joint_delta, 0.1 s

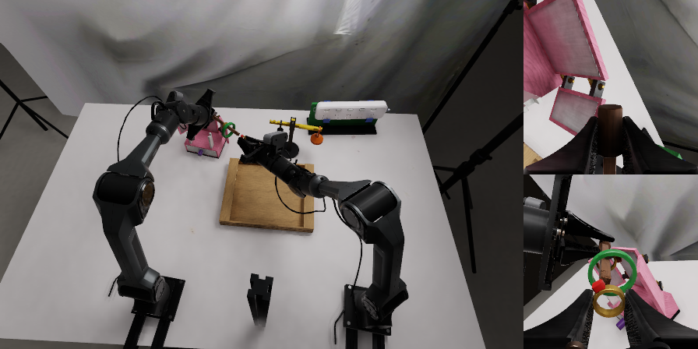R joints 35 115 -62 -17 -47 42, 423 72 206, 65 76 -7, 63 -58 -52, 23. L joints -1 113 -92 -19 33 -53, 519 187 209, 65 -26 -71, 58 -44 69, 17. Camera -119 -6 930, 51 2 -86, 5 -100 0

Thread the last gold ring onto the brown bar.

R498498494497497503477 L500500500500500500483
